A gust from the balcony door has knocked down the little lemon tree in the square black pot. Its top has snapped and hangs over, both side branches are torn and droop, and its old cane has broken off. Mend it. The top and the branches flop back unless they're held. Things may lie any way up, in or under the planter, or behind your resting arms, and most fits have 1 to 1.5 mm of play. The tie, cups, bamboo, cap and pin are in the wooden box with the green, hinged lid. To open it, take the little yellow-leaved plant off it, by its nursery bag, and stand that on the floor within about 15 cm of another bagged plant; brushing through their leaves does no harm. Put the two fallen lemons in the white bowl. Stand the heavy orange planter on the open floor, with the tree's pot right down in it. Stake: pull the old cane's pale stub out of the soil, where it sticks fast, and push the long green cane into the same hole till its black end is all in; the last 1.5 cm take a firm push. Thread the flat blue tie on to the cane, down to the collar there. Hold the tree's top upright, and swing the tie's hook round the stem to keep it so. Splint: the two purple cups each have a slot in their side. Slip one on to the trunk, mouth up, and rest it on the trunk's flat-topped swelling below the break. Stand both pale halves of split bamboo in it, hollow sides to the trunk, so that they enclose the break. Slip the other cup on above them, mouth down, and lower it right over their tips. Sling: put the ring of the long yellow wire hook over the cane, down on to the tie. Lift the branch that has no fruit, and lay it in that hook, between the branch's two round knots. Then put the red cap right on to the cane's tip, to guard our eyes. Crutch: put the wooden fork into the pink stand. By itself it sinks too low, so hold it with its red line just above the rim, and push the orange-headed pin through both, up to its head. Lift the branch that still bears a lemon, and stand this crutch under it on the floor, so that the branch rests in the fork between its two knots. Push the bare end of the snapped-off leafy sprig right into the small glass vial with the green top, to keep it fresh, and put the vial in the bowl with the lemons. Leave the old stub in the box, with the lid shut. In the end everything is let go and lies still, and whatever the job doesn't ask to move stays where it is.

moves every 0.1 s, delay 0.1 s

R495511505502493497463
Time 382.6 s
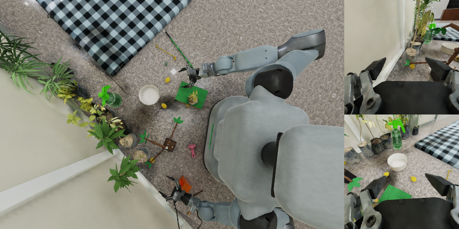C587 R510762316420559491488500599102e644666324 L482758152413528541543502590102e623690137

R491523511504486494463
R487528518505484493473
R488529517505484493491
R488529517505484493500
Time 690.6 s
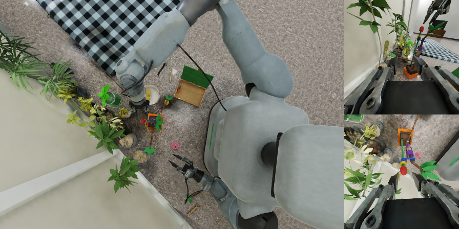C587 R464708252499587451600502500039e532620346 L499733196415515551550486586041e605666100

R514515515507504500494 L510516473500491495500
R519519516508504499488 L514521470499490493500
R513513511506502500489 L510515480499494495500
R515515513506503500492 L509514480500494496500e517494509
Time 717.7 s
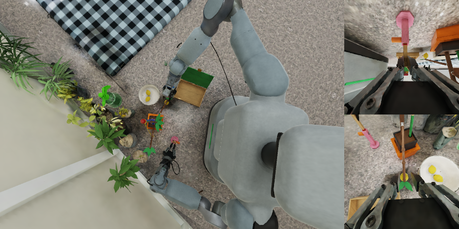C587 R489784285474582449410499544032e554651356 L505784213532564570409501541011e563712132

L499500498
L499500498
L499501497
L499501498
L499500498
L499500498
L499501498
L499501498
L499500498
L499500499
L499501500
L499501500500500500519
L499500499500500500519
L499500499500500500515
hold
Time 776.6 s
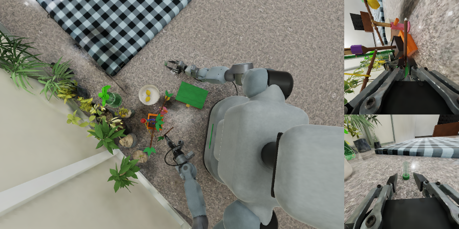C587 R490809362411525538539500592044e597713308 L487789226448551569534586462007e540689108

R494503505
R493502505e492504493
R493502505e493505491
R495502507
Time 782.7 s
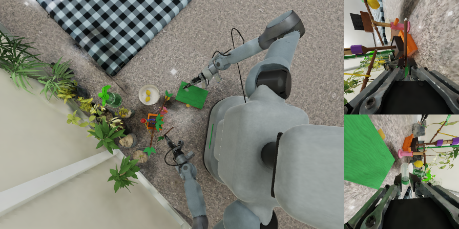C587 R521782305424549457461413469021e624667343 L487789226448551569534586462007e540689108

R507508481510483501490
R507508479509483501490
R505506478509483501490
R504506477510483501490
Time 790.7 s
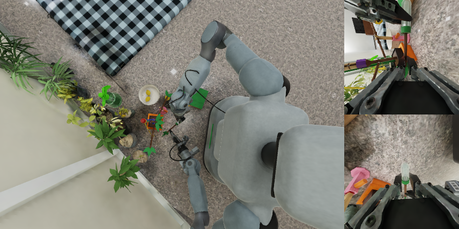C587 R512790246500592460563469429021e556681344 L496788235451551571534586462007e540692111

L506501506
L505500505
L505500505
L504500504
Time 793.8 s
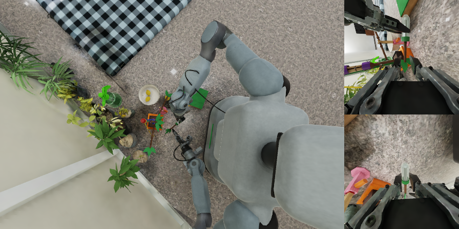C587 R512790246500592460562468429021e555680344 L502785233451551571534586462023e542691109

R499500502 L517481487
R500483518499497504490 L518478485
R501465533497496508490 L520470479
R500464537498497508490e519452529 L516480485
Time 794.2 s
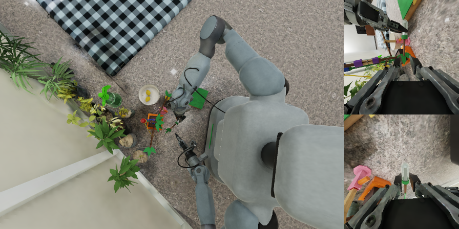C587 R512786250498591458566470431021e554673348 L508776225451550571534586462023e544683101

R501469526498496506490e514459520 L509492499
R500472523498496505490 L504498503
R499482517499498503490 L503500501
R495484516499498504490 L503500501
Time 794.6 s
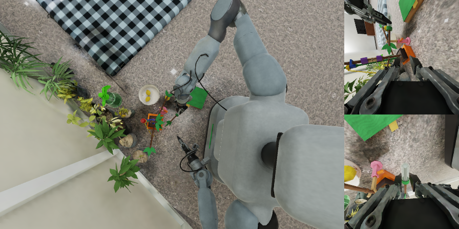C587 R512774262492589456571474435021e562657357 L510773223452551571534586462023e546678098

R491479520498497505490 L503500502e507502499
R488477527498498506490 L503500502e508502499
R491484518499499505490 L503500501
R487487516499499504490 L503500502
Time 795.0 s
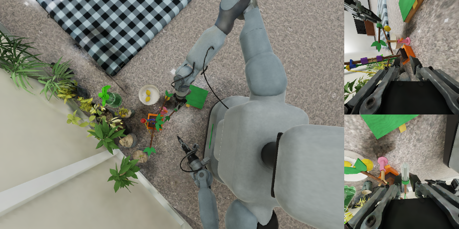C587 R509766270488588453575477438021e569650360 L510773223452551571534586462023e547678097

R481484518498497504490 L503500502
R473483526499498506490 L502500502
R480488519499499505490 L502500502
R480490517499499504490 L502500502
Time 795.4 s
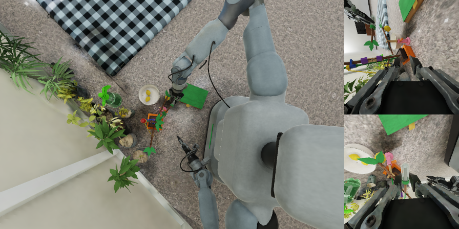C587 R502760276485586451579480441021e573646361 L510773223452551571534586462023e547678097

R475489518499498504490 L502500502
R467487524499498506490 L502500502
R477491517499499504490 L502500501e507502499
R478493517500500504490 Le508502499
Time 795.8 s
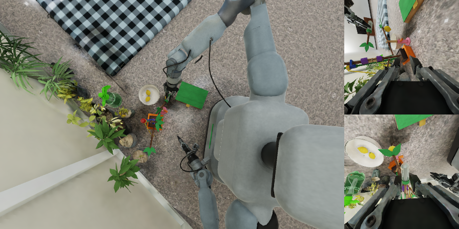C587 R493756283482584448582484445021e573645361 L511773223452550572534586462023e548678098

R473492518499498505490
R467491522499498505490
R477494517499499504490
R477503515499499504490
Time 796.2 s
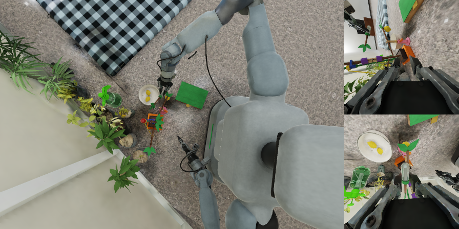C587 R483753289478581446584487447021e570645361 L511773223452551572534586462023e549679097

R473510514499498505490
R468514518499497506490
R475523514499498505490
R480531510499499504490
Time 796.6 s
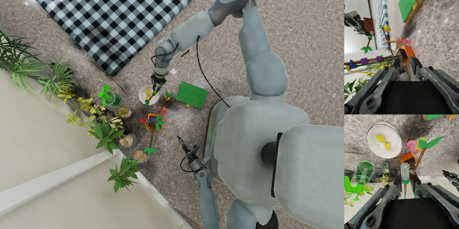C587 R472756293474578443587493451021e565648359 L511773223452551572534586462023e549679097

R485535506499498503490
R491524507
R492525505500500502490 Le506501500
R490531502499499503490 Le507501499
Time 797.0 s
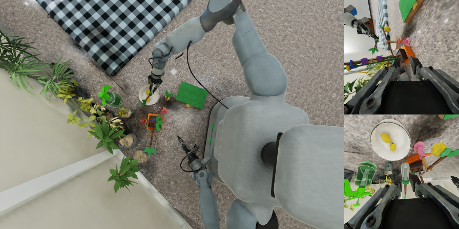C587 R466767295472576441588496453021e557654356 L511773223452551572534586462023e550679097

R492536501499498502490
R495527504
R496522505501500501490e495517492
R495520503500499502490e495517492
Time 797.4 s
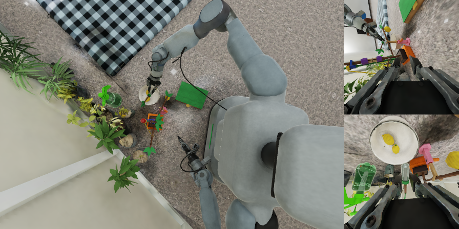C587 R462778295470574440589499455021e551661352 L511773223452551572534586462023e551679097

R495518500
R495515502
R496511502500500501490
R497509502
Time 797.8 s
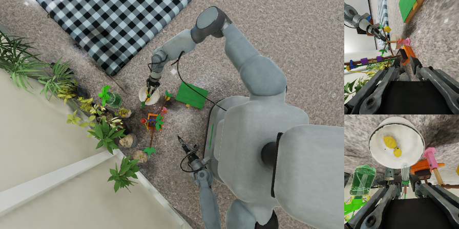C587 R460784294470573439590500456021e549666349 L511773223452551572534586462023e551679097

R498508502
R497507502500500501490
R497507501
R498508501500500501490 Le506501500
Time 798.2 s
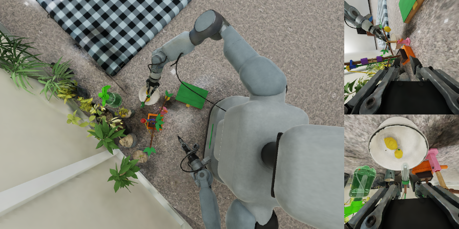C587 R459787294469573439590501456021e547669348 L511773223452551572534586462023e551679097

R498505501 Le506501500
R499503502
R499500502
hold
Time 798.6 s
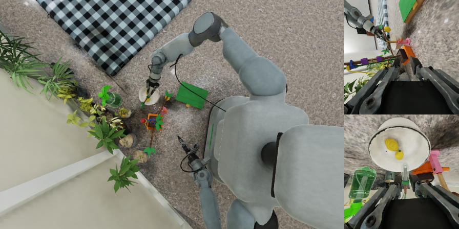C587 R459789294469573439590501456021e546670346 L511773223452551572534586462023e553679097

hold
R499514499
R498525497
R500523497
R500519501
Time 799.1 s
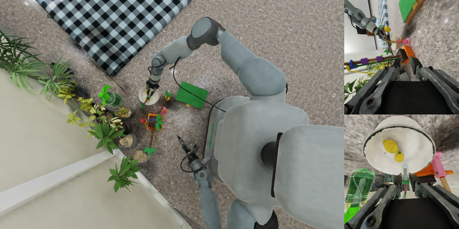C587 R458794293469572438590501456021e544674343 L511773223452551572534586462023e553679097

R499518501
R500517499499500500490
R500514500
R500512502
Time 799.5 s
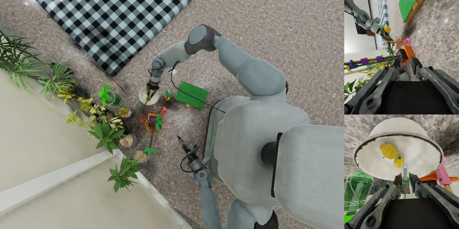C587 R458801292469572438590501457021e542678339 L511773223452551572534586462023e553679097

R499506502
R500505501
R500506501
R501506500
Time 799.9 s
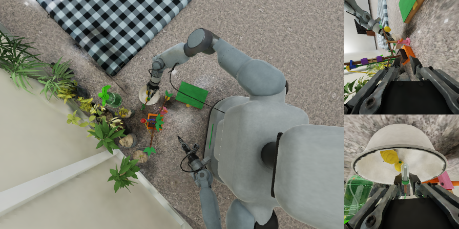C587 R458804292469572438590502456021e541681337 L511773223452551572534586462023e553679097

R500505500
R500506501
R500505500
R500503501
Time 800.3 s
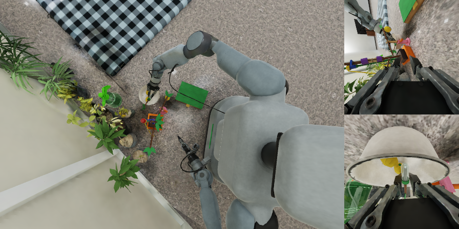C587 R458806292469572438590501456021e540682335 L511773223452551572534586462023e553679097

hold
hold
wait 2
R500500500500500500514
R500500500500500500509
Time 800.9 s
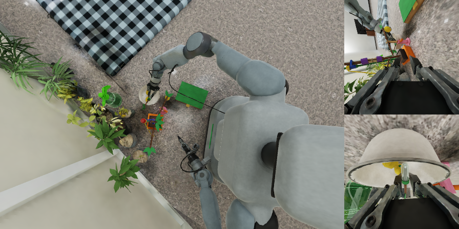C587 R458807292469572438590501456021e540683334 L511773223452551572534586462023e553679097

R500500500500500500507
hold
hold
hold
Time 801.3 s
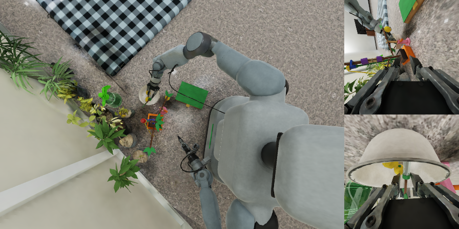C587 R458807292469572438590501456028e540682335 L511773223452551572534586462023e553679097

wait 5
R501491503
R503481506
R502469509500500500512
R503463507500499500512
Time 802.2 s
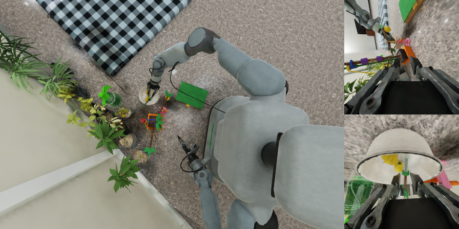C587 R458802294469572438590501456030e542679339 L511773223452551572534586462023e553679097

R503459505500499501508
R504457505
R503473502
R500490498
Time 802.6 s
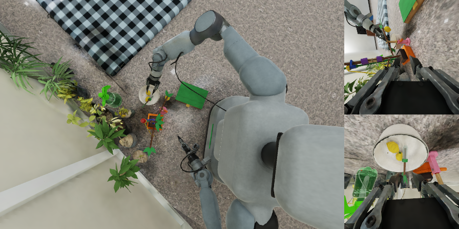C587 R460787298468572438590501456039e548669348 L511773223452551572534586462023e553679097

R501500497
hold
hold
hold
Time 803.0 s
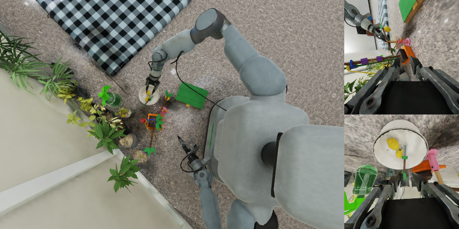C587 R460785297468571438590502456039e549668349 L511773223452551572534586462023e553679097

hold
hold
hold
hold
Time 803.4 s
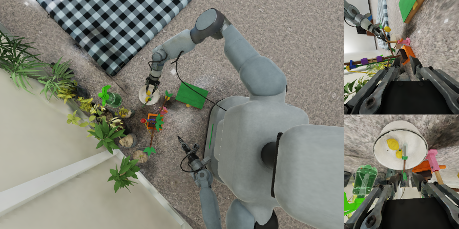C587 R460785297469572438590502456039e549668349 L511773223452551572534586462023e553679097

hold
hold
hold
hold
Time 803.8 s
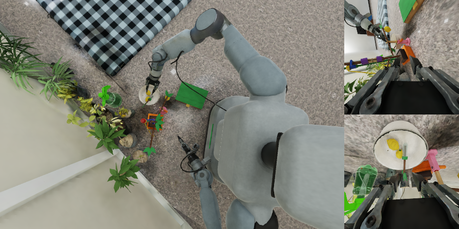C587 R460785297469572438590502456039e549668349 L511773223452551572534586462023e553679097

hold
hold
hold
hold
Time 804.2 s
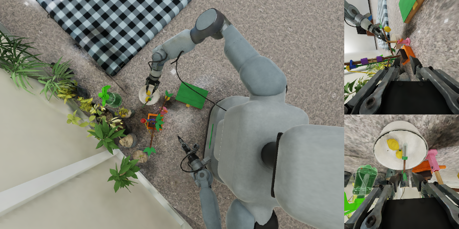C587 R460785297469572438590502456039e549668349 L511773223452551572534586462023e553679097

done
